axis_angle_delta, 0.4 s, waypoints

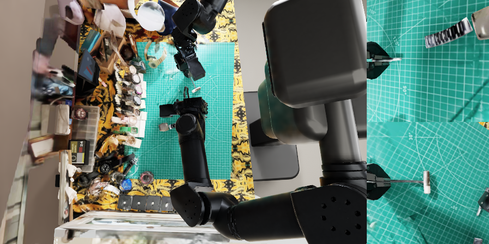R 234 -236 22, -9 22 -97, 93 38 0, 2. L 192 -44 23, -26 2 -96, -6 -100 0, 4. Camera 278 133 1011, -1 -16 -99, -100 7 0

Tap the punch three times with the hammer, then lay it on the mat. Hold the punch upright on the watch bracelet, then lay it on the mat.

right position: 0.0 0.0 0.0; rotation: -0.05 -0.98 -0.19 0.1; gripper: 2.6
left position: 0.2 -0.2 0.0; rotation: 0.04 -1.00 0.07 0.4; gripper: 2.6
